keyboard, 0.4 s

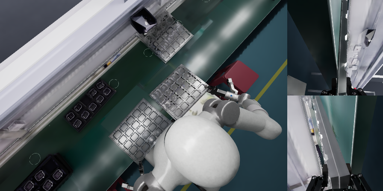R 472 1100 333, -85 29 45, 20 95 -24, 29. L -27 1134 -177, -19 11 98, -8 -99 10, 15. Camera 1142, 0 97 24, 100 0 0

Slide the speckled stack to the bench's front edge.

R> f14 k1 l1 z37 L> x14
